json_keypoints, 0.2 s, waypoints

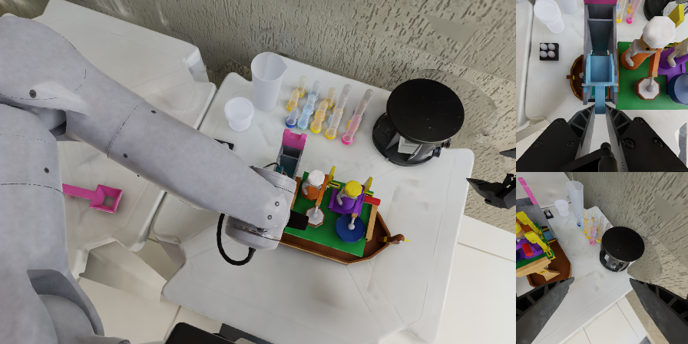R 498 -303 288, 45 42 -79, 81 -56 16, 82. L 295 55 200, 26 1 -97, 4 -100 0, 14. Camera 100 12 897, 37 13 -92, 34 -94 0
{"right": {"points": [444.0, -353.9, 382.1, 456.8, -274.2, 279.7, 539.5, -331.9, 296.0]}, "left": {"points": [264.1, 54.2, 315.6, 295.5, 38.3, 199.6, 294.0, 71.9, 199.5]}}

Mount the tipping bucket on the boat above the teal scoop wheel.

{"right": {"points": [444.1, -353.9, 382.2, 457.0, -274.2, 279.7, 539.8, -332.0, 296.2]}, "left": {"points": [264.1, 54.2, 314.8, 294.9, 32.1, 198.7, 293.0, 78.0, 198.5]}}
